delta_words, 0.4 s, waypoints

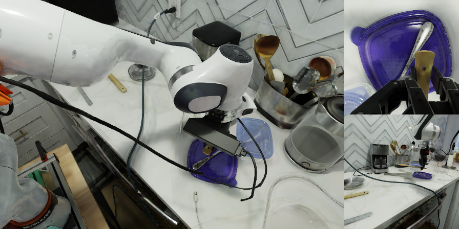R 124 575 342, 0 100 -2, -85 1 53, 24. Camera 654, 0 77 64, 100 0 0

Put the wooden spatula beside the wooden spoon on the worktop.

R left 1 near 2 tipnear 1 ccw 1 tipleft 1 close 24
